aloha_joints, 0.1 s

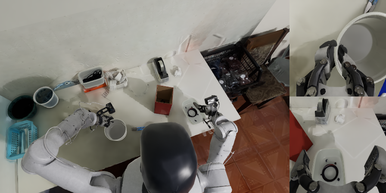R joints -87 -76 122 -127 -50 -28 60, 455 -352 188, 93 24 -28, 26 -97 1, 120. L joints 127 40 -101 -104 -3 -33 -12, 394 258 81, 12 -51 -85, -87 -47 16, 2. Camera 42 48 1188, 42 -3 -91, -9 -100 -1
[2.215, 0.693, -1.771, -1.808, -0.052, -0.582, -0.206, 0.02, -1.516, -1.329, 2.127, -2.216, -0.866, -0.480, 1.043, 1.00]

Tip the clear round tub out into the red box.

[2.272, 0.700, -1.785, -1.789, -0.034, -0.568, -0.183, 0.00, -1.516, -1.329, 2.127, -2.216, -0.866, -0.480, 1.043, 1.00]
